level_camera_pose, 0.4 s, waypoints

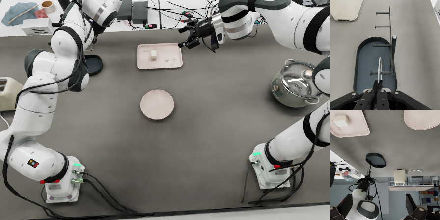R 61 711 727, -86 50 5, -6 0 -100, 89. L -459 886 887, -63 77 -8, -12 0 99, 4. Camera 1081, -1 90 44, 100 1 0
R515678432414550505494500400089 L385722472437577492488500599004

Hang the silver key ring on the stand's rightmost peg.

L387719472437577492488501599022
